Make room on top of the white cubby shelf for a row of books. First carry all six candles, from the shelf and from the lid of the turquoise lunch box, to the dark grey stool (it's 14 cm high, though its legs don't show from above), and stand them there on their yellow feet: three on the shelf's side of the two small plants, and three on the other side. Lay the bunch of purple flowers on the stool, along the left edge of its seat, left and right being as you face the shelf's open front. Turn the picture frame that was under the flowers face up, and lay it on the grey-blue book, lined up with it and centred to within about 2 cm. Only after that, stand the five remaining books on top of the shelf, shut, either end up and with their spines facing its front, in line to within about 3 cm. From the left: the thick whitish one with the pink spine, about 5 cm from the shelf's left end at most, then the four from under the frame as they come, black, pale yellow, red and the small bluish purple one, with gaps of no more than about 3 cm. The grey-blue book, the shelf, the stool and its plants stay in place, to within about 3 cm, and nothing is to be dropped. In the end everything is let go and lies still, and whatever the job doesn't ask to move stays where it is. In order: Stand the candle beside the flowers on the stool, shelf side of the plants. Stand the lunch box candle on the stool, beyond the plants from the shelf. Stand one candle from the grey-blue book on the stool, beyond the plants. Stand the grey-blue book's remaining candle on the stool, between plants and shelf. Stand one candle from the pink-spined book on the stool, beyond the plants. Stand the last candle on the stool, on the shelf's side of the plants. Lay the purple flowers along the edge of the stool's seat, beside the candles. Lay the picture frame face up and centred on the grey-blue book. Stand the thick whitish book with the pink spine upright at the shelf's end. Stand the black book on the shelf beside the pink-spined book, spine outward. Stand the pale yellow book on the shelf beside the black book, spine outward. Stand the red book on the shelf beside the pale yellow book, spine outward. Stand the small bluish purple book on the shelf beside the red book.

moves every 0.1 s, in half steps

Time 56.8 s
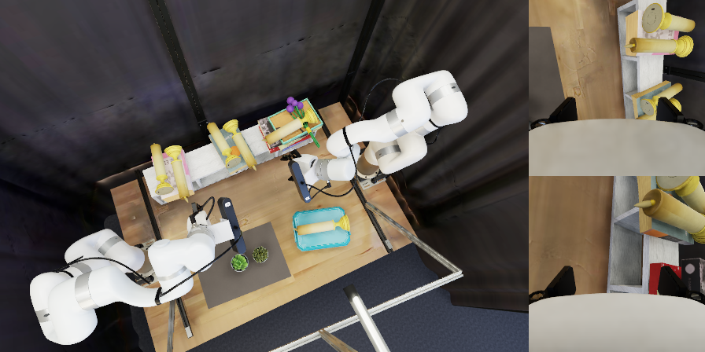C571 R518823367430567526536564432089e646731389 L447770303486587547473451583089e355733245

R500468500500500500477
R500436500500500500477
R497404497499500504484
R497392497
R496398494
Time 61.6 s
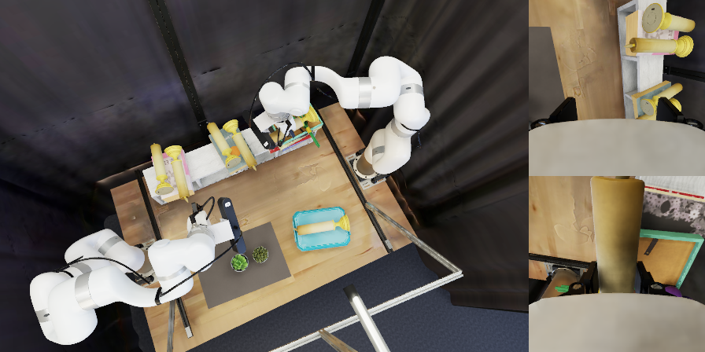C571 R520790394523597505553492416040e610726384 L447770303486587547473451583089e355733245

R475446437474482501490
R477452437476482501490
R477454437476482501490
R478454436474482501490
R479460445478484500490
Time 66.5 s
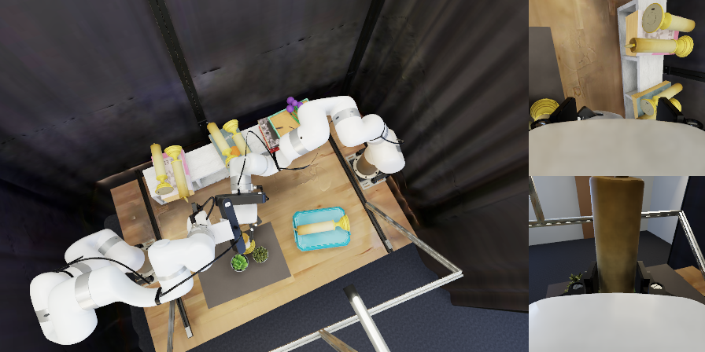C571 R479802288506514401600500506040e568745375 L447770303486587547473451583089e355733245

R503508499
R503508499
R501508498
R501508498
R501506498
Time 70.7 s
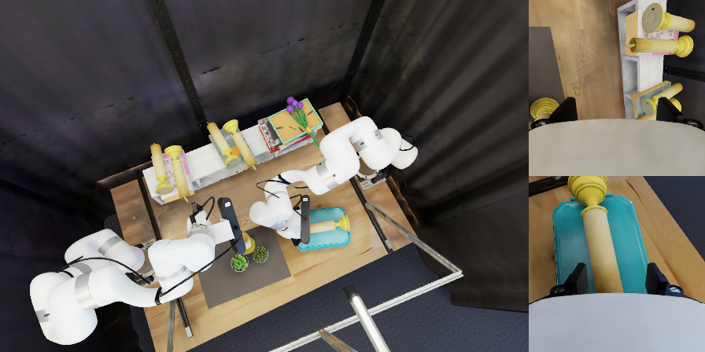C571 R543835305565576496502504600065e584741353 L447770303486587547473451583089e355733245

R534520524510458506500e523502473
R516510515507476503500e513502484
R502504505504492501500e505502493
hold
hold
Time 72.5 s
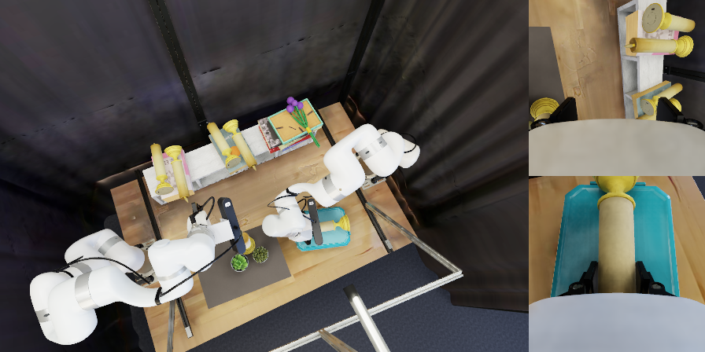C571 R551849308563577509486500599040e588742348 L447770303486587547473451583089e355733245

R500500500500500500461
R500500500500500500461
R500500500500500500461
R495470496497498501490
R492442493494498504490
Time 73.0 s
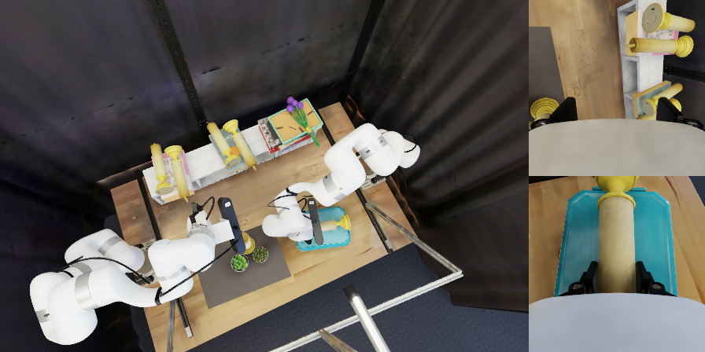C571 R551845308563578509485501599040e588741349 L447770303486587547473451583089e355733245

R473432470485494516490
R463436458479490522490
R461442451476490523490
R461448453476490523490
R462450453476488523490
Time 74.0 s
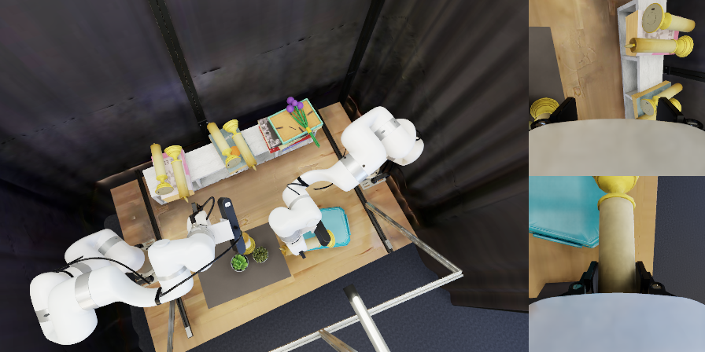C571 R530817285526595481461529587040e597733359 L447770303486587547473451583089e355733245

R464450454478488524490
R462448453478490524490
R465450452476490523490
R464450454477490521490
R464450454479488522490
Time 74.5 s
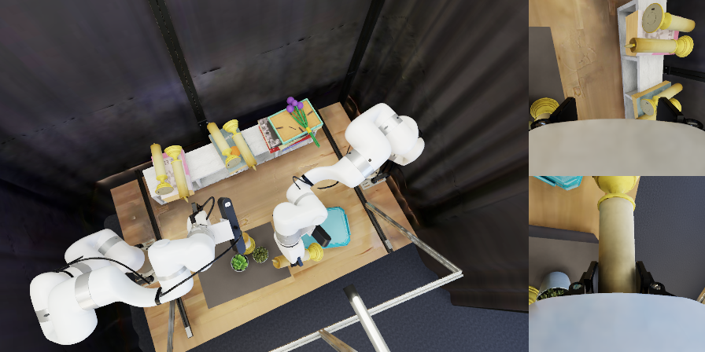C571 R520804272508592462445536575040e599731362 L447770303486587547473451583089e355733245

R461450453478490524490
R462450453476490523490
R464450456478490524490
R468456462482492519490
R473464466483492517490
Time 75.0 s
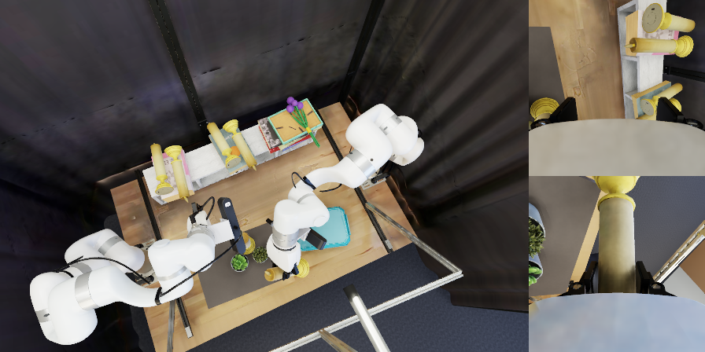C571 R511793261496584446432537563040e598731361 L447770303486587547473451583089e355733245

R481482482490496509490
R497496497
hold
hold
hold
R497500497499498504490e500500500
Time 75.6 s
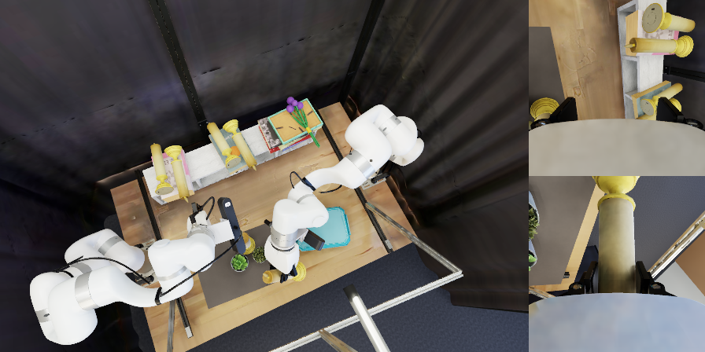C571 R509790258493581442429537560040e598732361 L447770303486587547473451583089e355733245

R488500487494496510490e498500499
R480502475487496516490e497502497
R473508470484496524490e495502496
R467514474485498528490e495504496
R463516484488500532490e493504495
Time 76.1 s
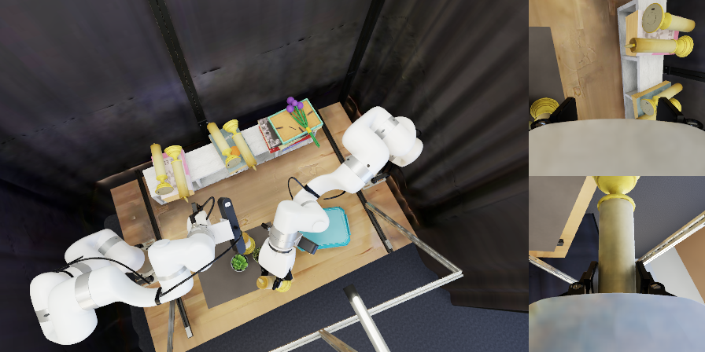C571 R500790252477569431419526553040e597732360 L447770303486587547473451583089e355733245

R463520496493502534490e493504495
R465524508496506533490e493504495
R467528517499508530490e493504495
R476530523506508524490e494504498
R485524522506508517490e496502499
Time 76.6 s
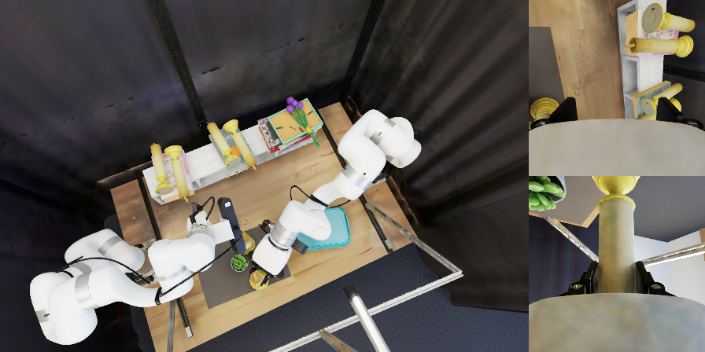C571 R490794256453558433419502558040e595733359 L447770303486587547473451583089e355733245

R494516515503504510490e498500499
R500510504e498500499
hold
hold
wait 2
R499502502
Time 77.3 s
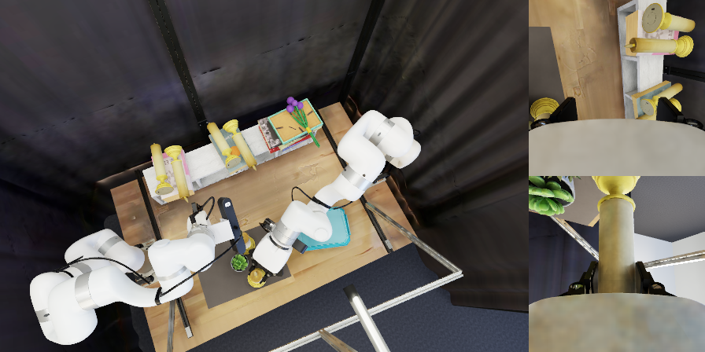C571 R490796257451557434419500559040e595733359 L447770303486587547473451583089e355733245

R501506503
R501508503
R502508501
R502506501
R504506501
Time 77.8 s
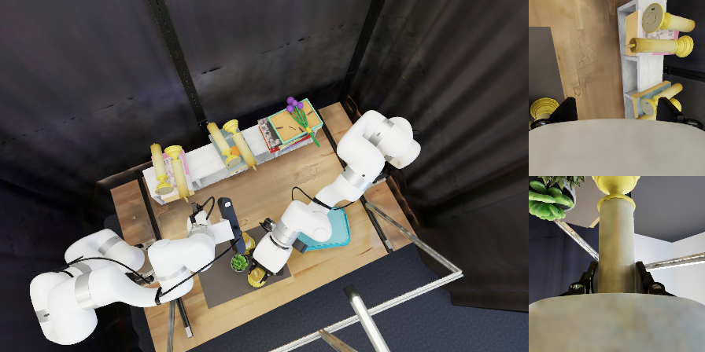C571 R490797258451557434419500559040e595733359 L447770303486587547473451583089e355733245

R502504501
R502504501
R500506500
R500508500
R500508500
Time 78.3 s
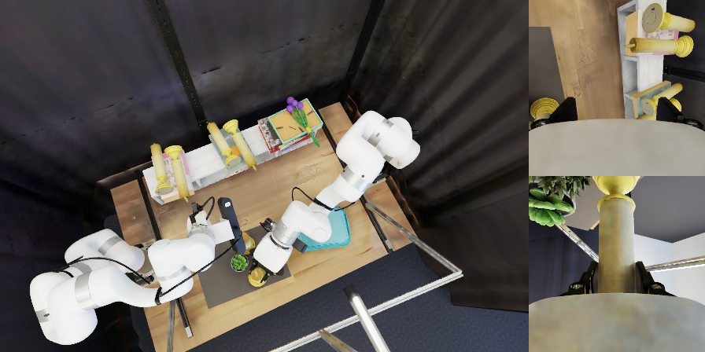C571 R490799258451557434419500559040e594734359 L447770303486587547473451583089e355733245

R500504500
R500504500
R500506500
R500508500
R501508498
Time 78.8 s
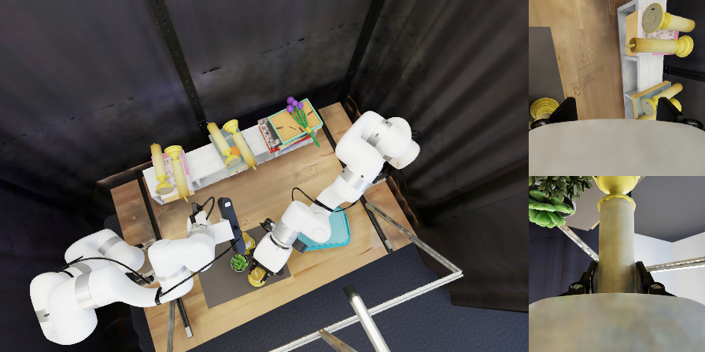C571 R490800258451557434420500559040e594734359 L447770303486587547473451583089e355733245

R500500500
hold
hold
hold
hold
R501502498500500500515
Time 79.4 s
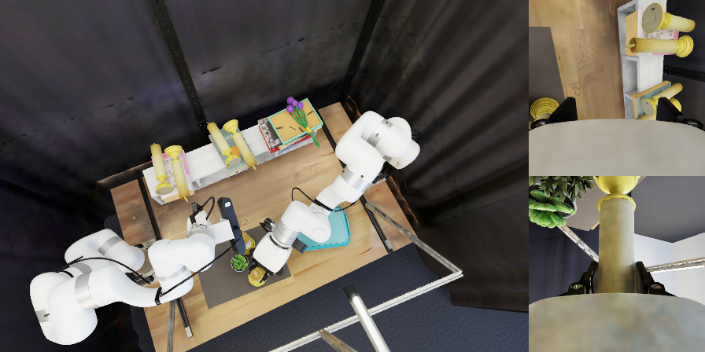C571 R490800258451557434420500559040e594734359 L447770303486587547473451583089e355733245

R501502498500500500515
R501500498500500500512
hold
hold
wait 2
R514482520
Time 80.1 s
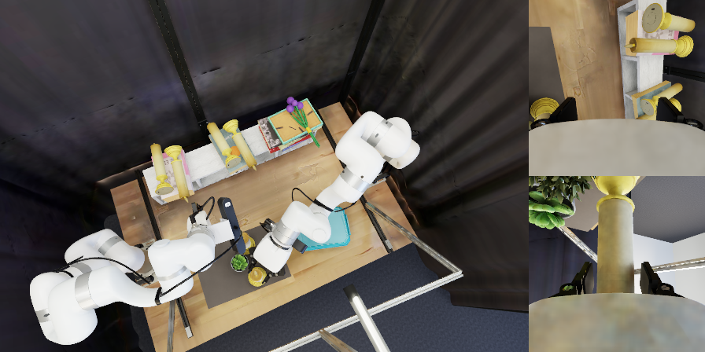C571 R490800259451557434419500559053e595733360 L447770303486587547473451583089e355733245

R528464539
R524442559497502497500
R518436569497504492500
R496428578494508489500
R482430574491510484500
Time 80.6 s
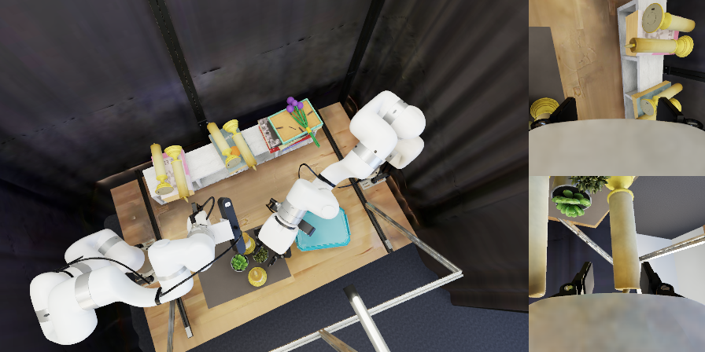C571 R495786272454558433421507561053e605727372 L447770303486587547473451583089e355733245

R472428577491510484500
R470424576491510486500
R471420575491512486500
R472420573491510486500
R475430563492508488500
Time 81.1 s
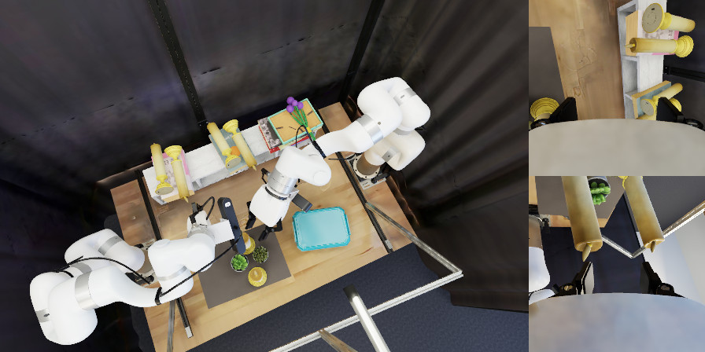C571 R489766292458561432430526567053e610726381 L447770303486587547473451583089e355733245

R476438555494508489500
R487466529496504494500
R491484512
hold
hold
R499504502501502498500e500500500
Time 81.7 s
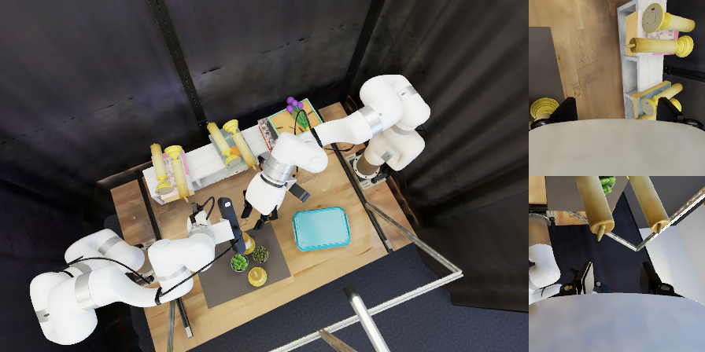C571 R486760298458561432433530568053e610726382 L447770303486587547473451583089e355733245

R491510507502506494500e493500495
R477518515502510488500e485502488
R465526525503514482500e474504484
R456532536504520478500e467506481
R447540548504524474500e460508482
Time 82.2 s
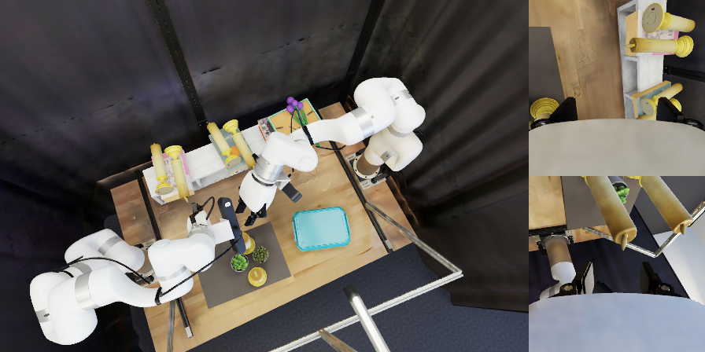C571 R479767304461569439449538577053e604727379 L447770303486587547473451583089e355733245

R439548562503528469500e450512485
R434556575504534467500e442516490
R435560584503538465500e436520499
R439566596503542460500e433524506
R441566612501546460500e430528516
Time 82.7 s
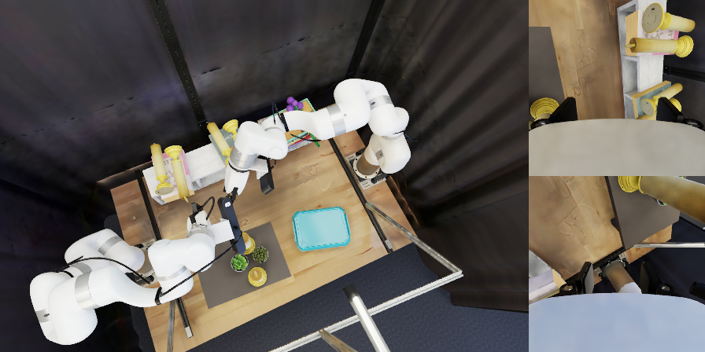C571 R463784328469584455496546589053e589732379 L447770303486587547473451583089e355733245

R444564626500548461500e432530525
R452562636497550463500e435532535
R461560639497552464500e440534543
R470556643499552465500e447536548
R480550640497550469500e454536553
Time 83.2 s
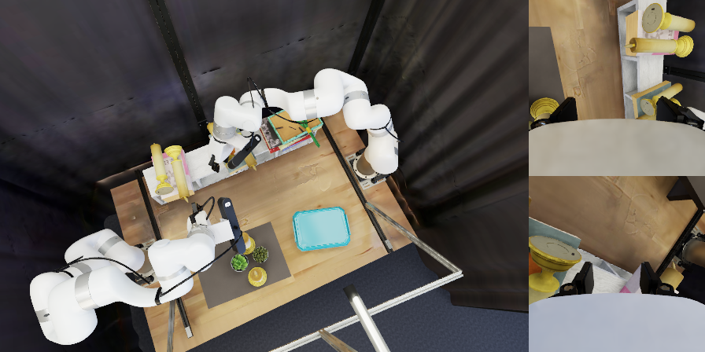C571 R455800361481592466549539578053e574739387 L447770303486587547473451583089e355733245

R487544634496546473500e464534555
R495538623495542474500e470534550
R499532607495538479500e478528545
R504524589497530486500e487522538
R504516566497522490500e493516529
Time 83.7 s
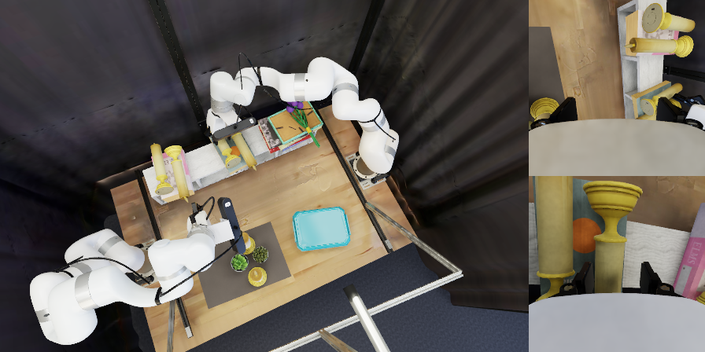C571 R454810394490594468583525549053e567747400 L447770303486587547473451583089e355733245

R503510536498514493500e495510518
R500504511e495506507
hold
hold
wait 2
R495526496e496504500
